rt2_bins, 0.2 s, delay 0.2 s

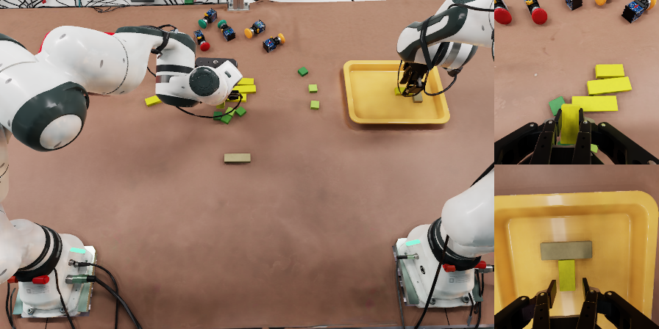R 536 -558 41, -1 2 -100, -100 5 1, 44. L 511 70 48, 50 -6 -86, -9 -100 2, 27. Camera -179 -14 1016, 41 0 -91, -2 -100 -1

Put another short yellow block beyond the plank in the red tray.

0 129 151 130 129 126 128 126 136 150 131 124 131 140 255
